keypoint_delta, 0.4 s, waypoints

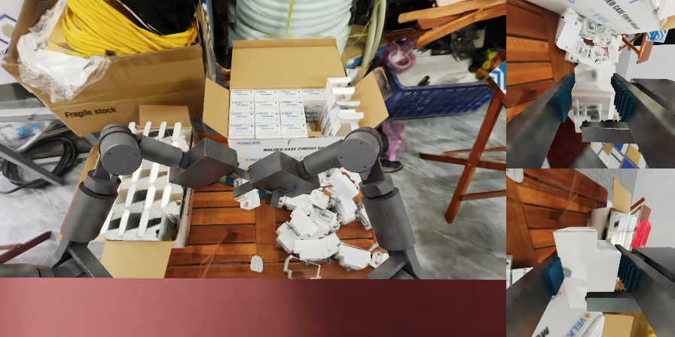R -14 562 225, -70 71 -5, -71 -70 -6, 49. L -25 559 263, 71 70 6, 70 -71 6, 38. Base. Head 0 62. Camera 782, 0 88 47, 100 0 0

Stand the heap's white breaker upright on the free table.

R500500500513512501487487499 L500500500473528497527473502 B500500500
